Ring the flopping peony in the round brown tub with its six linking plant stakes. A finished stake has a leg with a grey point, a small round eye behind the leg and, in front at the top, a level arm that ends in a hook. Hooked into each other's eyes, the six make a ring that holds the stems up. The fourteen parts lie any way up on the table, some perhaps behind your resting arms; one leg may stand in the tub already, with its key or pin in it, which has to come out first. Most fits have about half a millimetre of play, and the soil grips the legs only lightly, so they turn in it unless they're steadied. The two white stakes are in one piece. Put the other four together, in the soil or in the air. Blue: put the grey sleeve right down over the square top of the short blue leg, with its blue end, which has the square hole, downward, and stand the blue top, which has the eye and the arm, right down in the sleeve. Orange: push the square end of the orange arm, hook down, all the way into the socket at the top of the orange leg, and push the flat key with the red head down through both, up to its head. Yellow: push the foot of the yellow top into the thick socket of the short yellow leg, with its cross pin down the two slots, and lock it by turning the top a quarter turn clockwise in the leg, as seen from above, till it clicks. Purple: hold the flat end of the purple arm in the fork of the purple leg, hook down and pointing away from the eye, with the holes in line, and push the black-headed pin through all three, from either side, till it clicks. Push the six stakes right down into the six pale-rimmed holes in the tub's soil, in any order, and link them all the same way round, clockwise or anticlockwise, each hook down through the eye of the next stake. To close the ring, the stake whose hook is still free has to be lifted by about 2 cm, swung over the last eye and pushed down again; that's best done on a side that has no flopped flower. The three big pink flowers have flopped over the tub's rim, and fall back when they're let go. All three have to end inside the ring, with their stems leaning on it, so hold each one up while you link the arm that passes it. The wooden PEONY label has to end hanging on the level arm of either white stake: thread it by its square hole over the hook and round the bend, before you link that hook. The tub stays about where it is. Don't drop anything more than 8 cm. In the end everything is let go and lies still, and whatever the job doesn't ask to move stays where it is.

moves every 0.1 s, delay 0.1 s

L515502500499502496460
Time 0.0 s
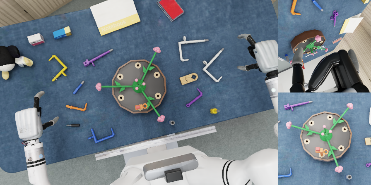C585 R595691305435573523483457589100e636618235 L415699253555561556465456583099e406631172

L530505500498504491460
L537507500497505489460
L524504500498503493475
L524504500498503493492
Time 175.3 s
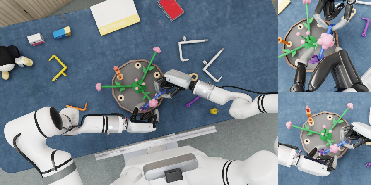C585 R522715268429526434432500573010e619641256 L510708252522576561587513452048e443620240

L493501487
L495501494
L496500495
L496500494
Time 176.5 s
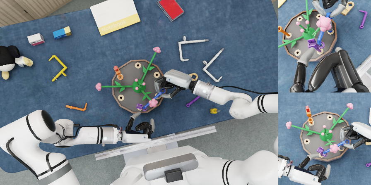C585 R522715268429526434432500573010e619641256 L506708244522576560587513452048e439622238

hold
R500500500500500501525
R500500500500500501525
R500500500500500500514
R498498499500500501505
R498498500
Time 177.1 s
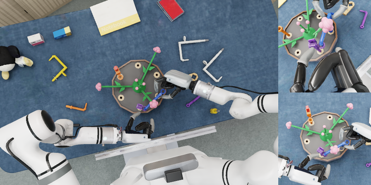C585 R522716268430526434432500573022e618641256 L506708244522576560587513452048e439622238

R499498501
hold
hold
hold
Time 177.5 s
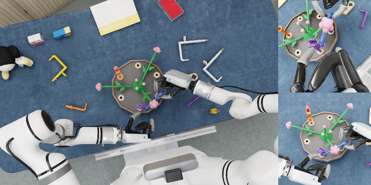C585 R522715268429526434432500573022e619641256 L506708244522576560587513452048e438622238

R502496502 L486498503498497498500
R504492504 L471496507495494495500
R504491504 L468495508496494494500
R508490507501500499500 L470494507496495493500
R512488510502500499500 L468495507495494493500
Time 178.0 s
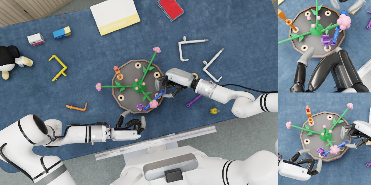C585 R523713269429526434432500573022e619638256 L495707246523579557591505458048e433624235

R514487512503500498500 L466494508496493493500
R508492507 L479495505498496495500
R511501509505500496500 L479495505497496495500
R517507513508500494500 L472495507495495494500
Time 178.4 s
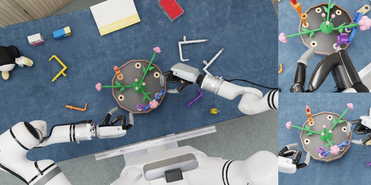C585 R528709274430530435432498573023e621632256 L483706249525580555594495465048e427628230

R522509517509501492500 L466495508496494493500
R514506511506501495500 L480496504498496495500
R513506510505501495500 L480496504498496495500
R517509513508501493500 L472495507496495494500
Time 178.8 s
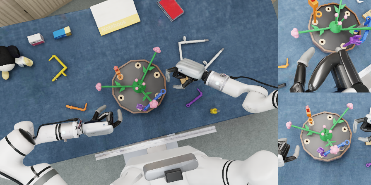C585 R534712279433543440432496573023e622630255 L472705251527581552595487472048e422632225

R521510517509502493500 L467494509496493493500
R514507510505502496500 L481495506498496495500
R516508512507501494500 L496497502
R522511518511501491500 L502498501e495499493
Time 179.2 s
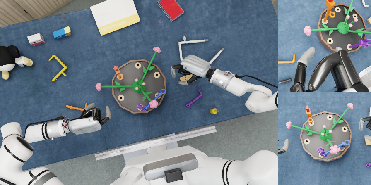C585 R540715284436555446432494574023e624630253 L461703254529582550596479479048e419638220

R521510516509502493500 L502498501e494498492
R521511514508501493500
R524513517510501491500
R520511514508501493500
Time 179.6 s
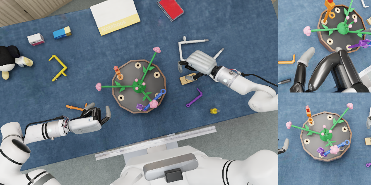C585 R549720291443570456432491573023e625630251 L462703254529582550596479479048e418637218

R520511512507501493500
R524514514510500491500
R521513512508501492500
R521514511507501492500
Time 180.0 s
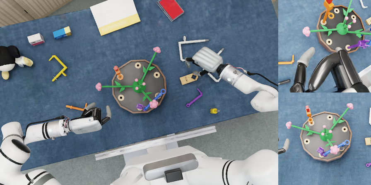C585 R559725297452581466431490572023e627632250 L462703254529581550595479479048e417637218

R524516513509500491500 Le495500494
R523514511508500492500 Le495500493
R522515510507500492500
R526517511508500490500
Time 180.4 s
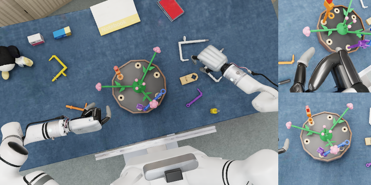C585 R568731302463590477430489571023e627636248 L462703254529582550595479479048e416637217

R523516509507500491500
R523516509507500491500
R523516510508500491500
R522515508507500492500
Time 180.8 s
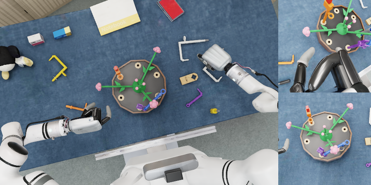C585 R578737307476596488429491569023e627641246 L462703254530581550595478479048e416637217

R512509504503500495500e497506501
R510507503503500496500e497505502
R510507505504500496500 Le497500494
R511508504503500496500 Le496500494
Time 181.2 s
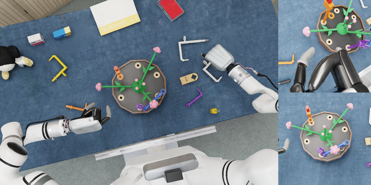C585 R584741309484599495428492569023e626644246 L462703254529582550595478479048e416637216

R509507503503500496500
R507505503502500497500
R505505502501500498500
R506504502502500498500
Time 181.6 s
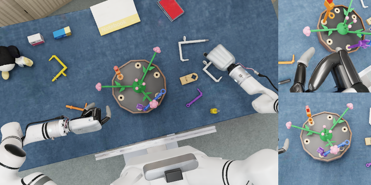C585 R588743311489599499428493569023e626647245 L462703254529582550595479479048e415637215

R505505501502500498500
R506505501502500498500
R504503501
R502502499
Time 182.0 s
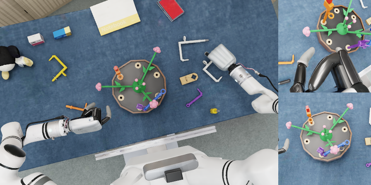C585 R590744312491600502427493568023e625649245 L462703254529581550595479479048e415637215

hold
hold
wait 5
R500503500500500499496
R500506500
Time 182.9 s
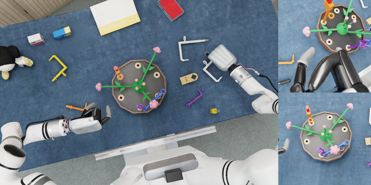C585 R590745312492600502427493568023e625649245 L462703254529581550595479479048e415637215

R500506500
R499506500
R499507500
R499506500
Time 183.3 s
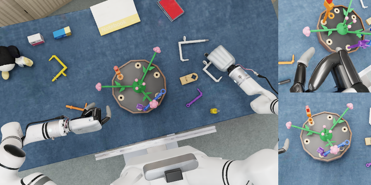C585 R590747312493600502427493568023e624651244 L462703254529581550595479479048e415637215

R499505501
R498506501
R498505501
R498504500
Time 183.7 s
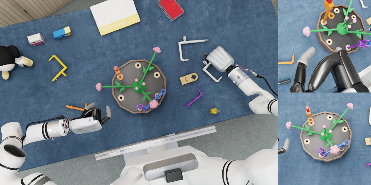C585 R590750312493600502427493568023e623654244 L462703254529581550595479479048e415637215

R499504501
R498504500
R498503501
R500500500
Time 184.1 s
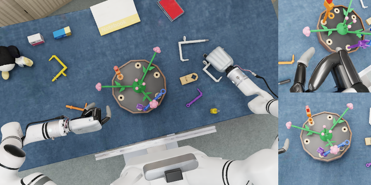C585 R590751312492600502427493568023e622656244 L462703254529581550595479479048e415637215

R500500500
hold
hold
hold
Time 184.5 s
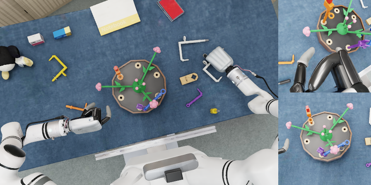C585 R590751312492600502427493568023e622656244 L462703254529581550595479479048e415637215

R500501501500500500478
R500502500500500500478
R500501500501500500495
R499501500500500500495
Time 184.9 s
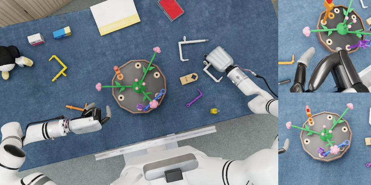C585 R590751312492600502427493568010e622656244 L462703254529581550595479479048e415637215

R500501499500500500495
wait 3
R500489499
R500478499
R501470503
